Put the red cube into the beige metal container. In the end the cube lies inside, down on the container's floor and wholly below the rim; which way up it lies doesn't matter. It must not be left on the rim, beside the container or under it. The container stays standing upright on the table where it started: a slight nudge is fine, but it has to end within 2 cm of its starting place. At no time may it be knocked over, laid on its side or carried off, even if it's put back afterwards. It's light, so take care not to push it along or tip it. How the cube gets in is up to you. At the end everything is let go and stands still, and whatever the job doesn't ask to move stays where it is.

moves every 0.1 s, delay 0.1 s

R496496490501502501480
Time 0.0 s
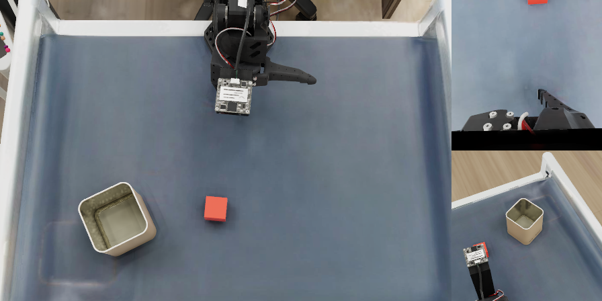C575 R506671314499592460401503511115

R491490479500504501480
R487488471502505502464
R485489467502504502476
R488492474501503501485
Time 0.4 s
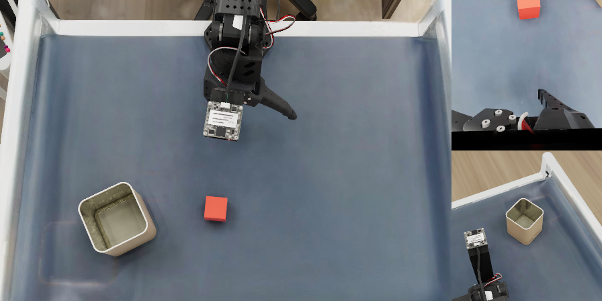C575 R502668305496594467402502517077

R488494474501502501476
R487494469501500502479
R486494470500500501485
R491496481
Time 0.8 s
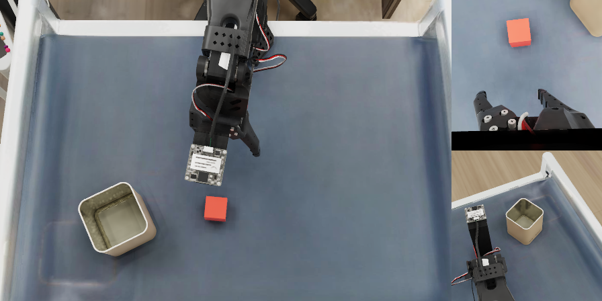C575 R499667296495596472402500519056

R492497484498500501495
R491498483499500501495
R491498483
R492498486498500501500
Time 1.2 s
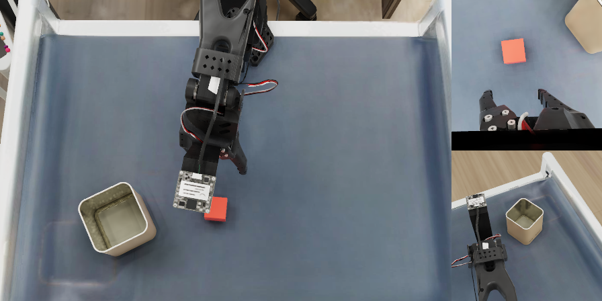C575 R496667290494596473402499519051

R494498489
R494497490499499501500
R494497490
R494498490
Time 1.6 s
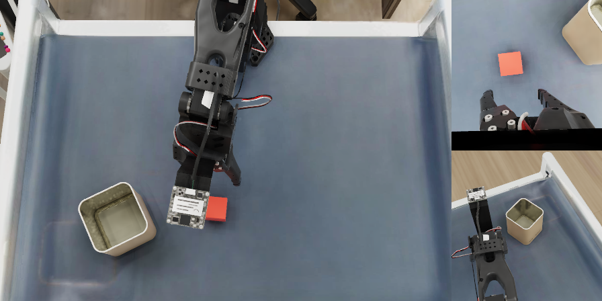C575 R494667286493596473402498518050

R496498494
R498498496
R501497496
R501498497
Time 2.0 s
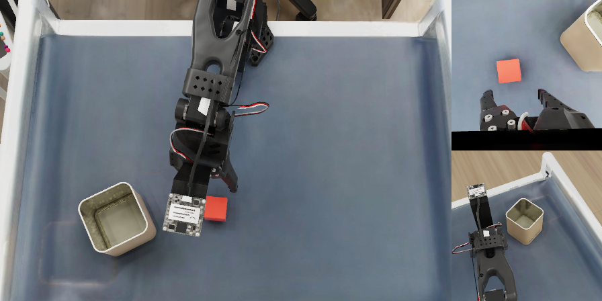C575 R494667285493596473402498518050

R499497497
R499497498
R499498498
R499498498
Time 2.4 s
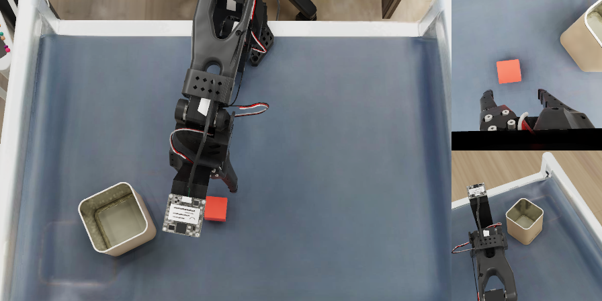C575 R494667285493596473402498518050

R499498498
R499498498
R499498498
R499498498
R499498498
R499498498
R500498498
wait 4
R504500494500497500500
R509502489500495500500
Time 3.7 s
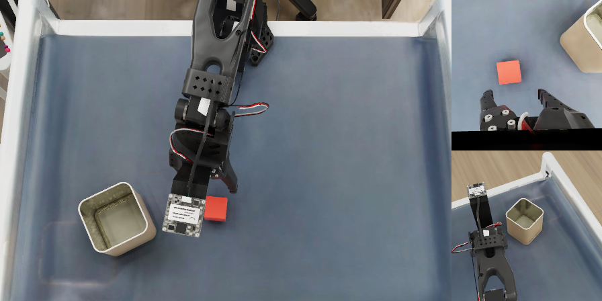C575 R494666284493596472402498518050

R509511489500496500500
R505516490500497500500
R502512494
R502511496
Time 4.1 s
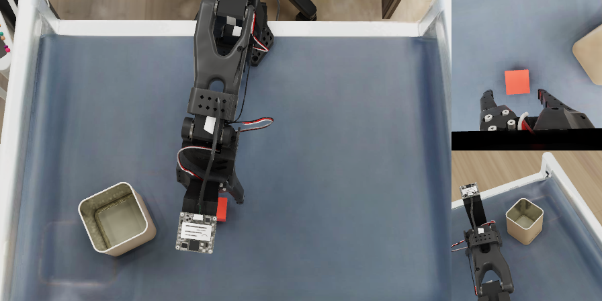C575 R496670281495596473401498513050

R501511495
R501509497
R500507498
R500507498
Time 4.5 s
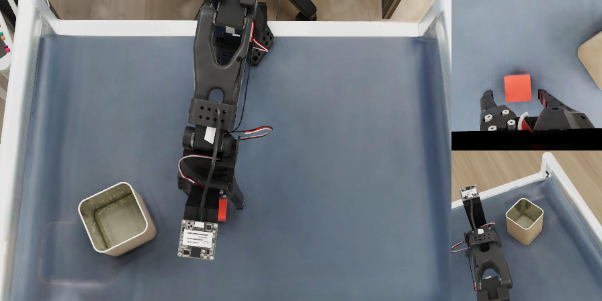C575 R496673279495596472401498513050

R504505499500498500460
R507502499500497500460
R508501499500496500461
R507501499500497500473
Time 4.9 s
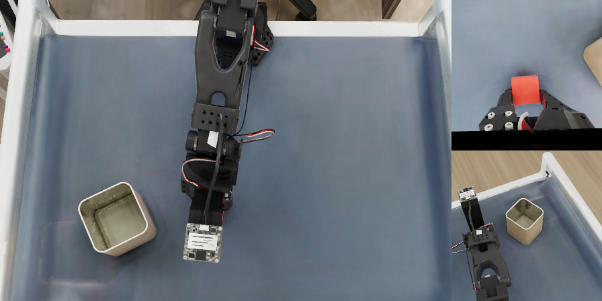C575 R497674278495596472401498511028

R503502500500499500473
R499502501500501500473
R498501500
hold
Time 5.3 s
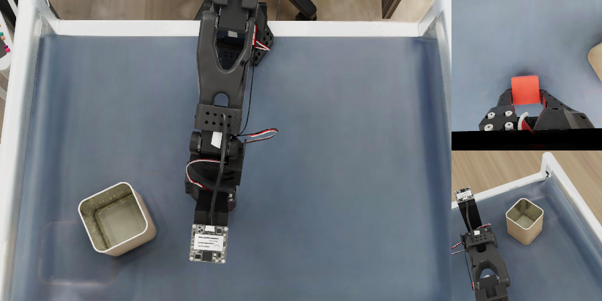C575 R498674278496596472400498509027

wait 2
R499490500499499500490
R499480500498499501490
R493466498495500502490
R486455495491500504490
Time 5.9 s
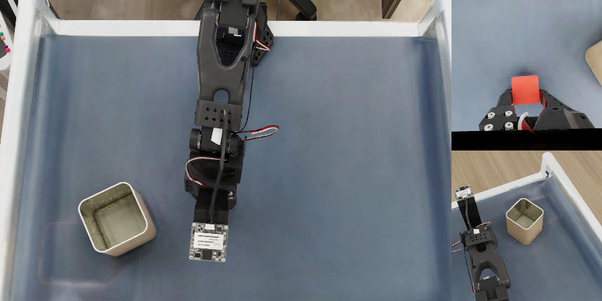C575 R498669278495595471400498509027

R473455494489504505490
R464459494489508506490
R461472495491509506490
R462484495493508506490
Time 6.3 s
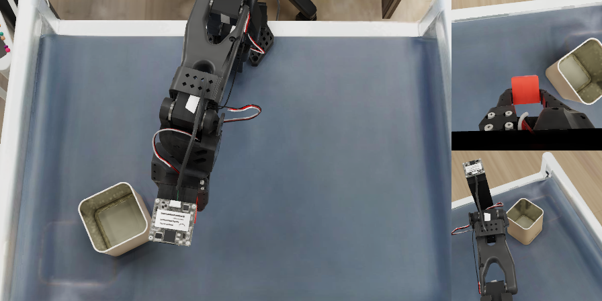C575 R487654275487589457402493516027

R466492496496508504490
R479494498497505503490
R482499500498503503490
R481501499499503503490
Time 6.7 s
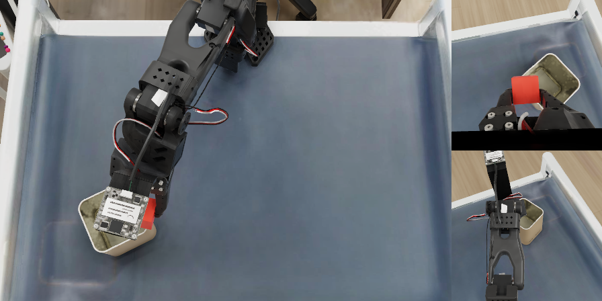C575 R476651274479586454404490525027

R480501499499504502490
R484499499498503503490
R487499499498502503490
R489499499498502502490
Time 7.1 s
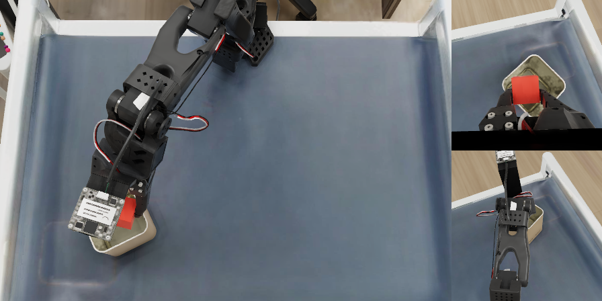C575 R469652273474585454405488530027

R490499499
R490498499498501502490
R492499500
R497499499
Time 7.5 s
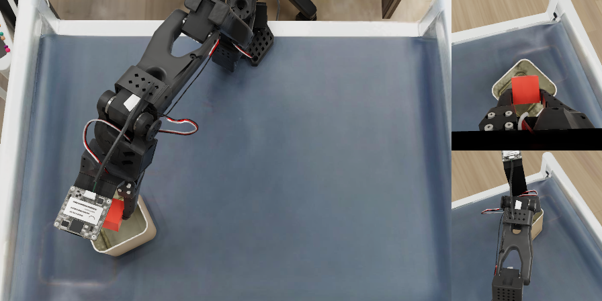C575 R466652273472584454406487532027

R501498497
R501497497
R500498499
hold
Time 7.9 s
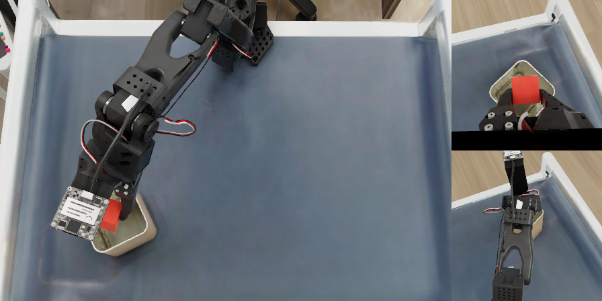C575 R466652273472584453406486532027

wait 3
R500508499502500499490
R500519498504500497490
R500525497505501496490
R500524498505501496490
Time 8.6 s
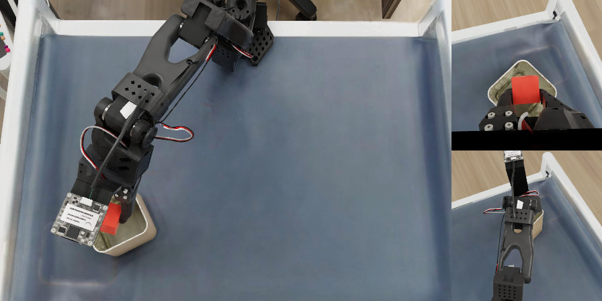C575 R465655272473585455406487532027

R500520498505500496490
R500516498505500497490
R499512497503501498490
R499509497502501498490
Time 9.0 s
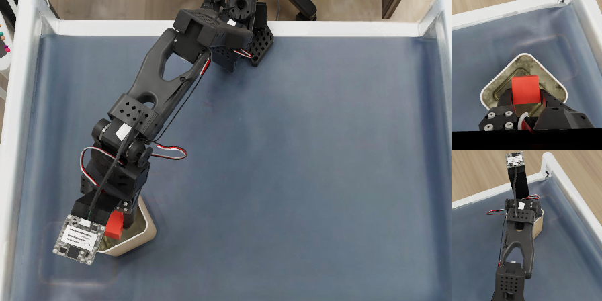C575 R464663271476589460406488531027

R500509499502501498490
R501506500
R500505500502501499490
R500507499502501498490
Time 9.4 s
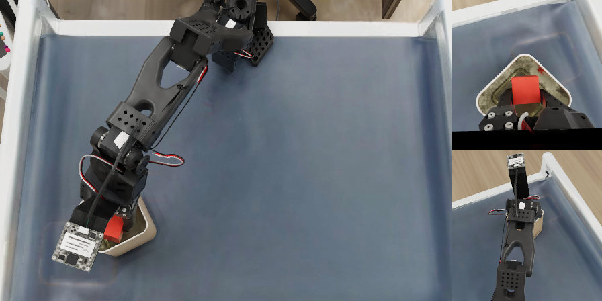C575 R464666270477590462406489531027

R499508499502501498490
R500505500
R500502500
hold
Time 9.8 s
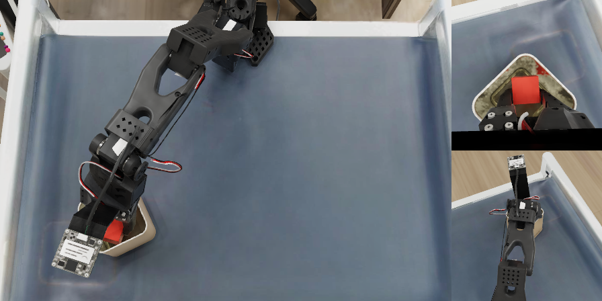C575 R464668270478590463406489531027

hold
hold
R501500501501501499514
R501500501501500499507
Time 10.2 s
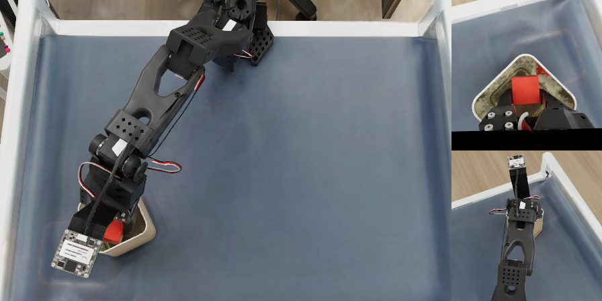C575 R464668270478591464406490532028

R500500500500500500506
hold
R501502501
R501502501
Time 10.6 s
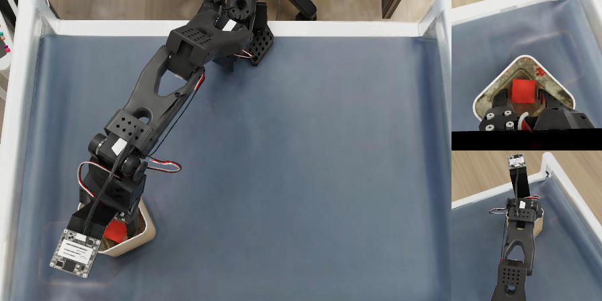C575 R464667269478590463406490532034

R502495502499500500500
R503490504498499501500
R504481504496499503500
R504475505494499504500
R508469506495497504525
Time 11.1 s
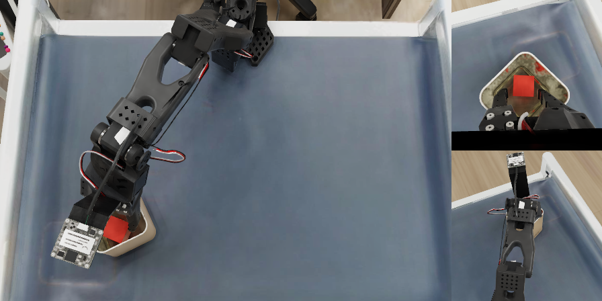C575 R465661271475588460406489532034

R513465507497496503525
R523473507499493501518
R526482505499492501505
R526490506501492500500
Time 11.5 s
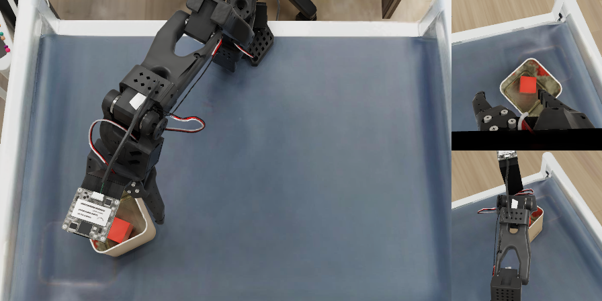C575 R470649273475585453405487528059

R518495505502495499500
R515497504501495499500
R515499504501495500500
R514500504501495500500
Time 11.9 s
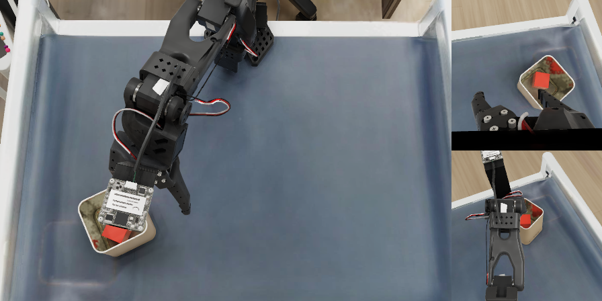C575 R478647275479585452403487521059

R511500503501496500500
R509500503501497500500
R508500503501497500500
R508500502501497500500
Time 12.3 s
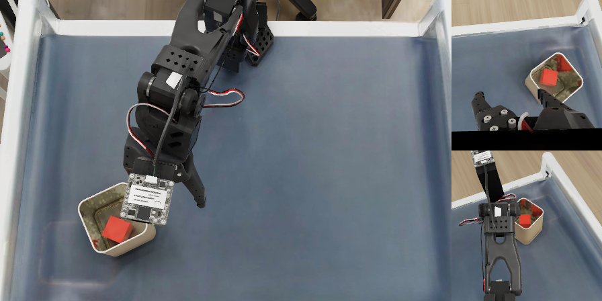C575 R482646276481585452402488516059

R509500502501496500500
R507501502501497500500
R504502502
R502502501
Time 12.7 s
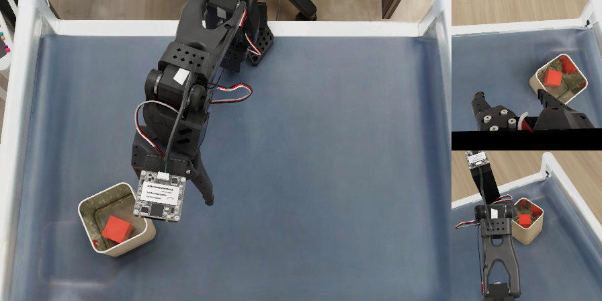C575 R484646276482585451402487514059

R501501501
R501501501
hold
hold
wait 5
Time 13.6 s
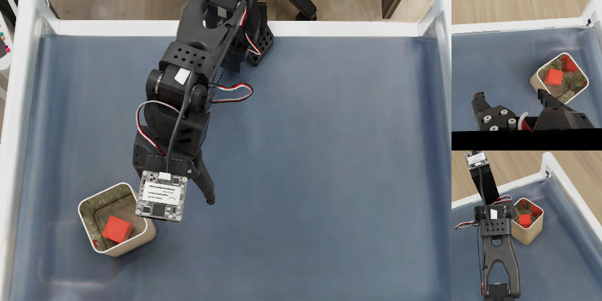C575 R484646276482585451402488513059

hold
hold
hold
hold
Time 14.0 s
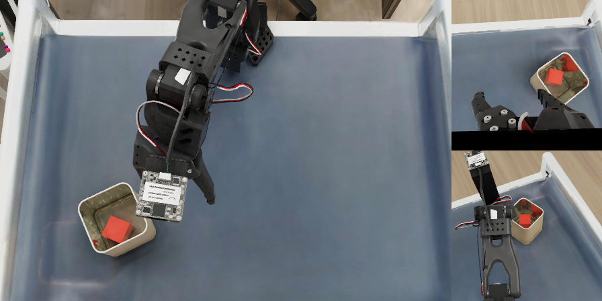C575 R484646276483586451402488513059

hold
hold
hold
hold
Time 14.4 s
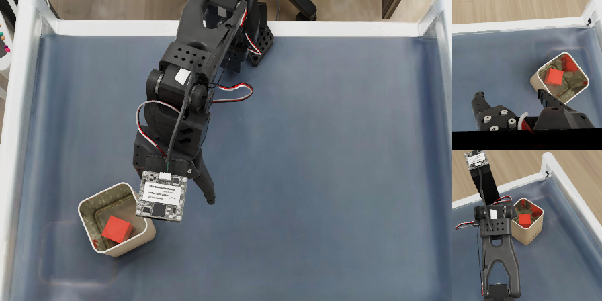C575 R484646276483586451402488513059

done
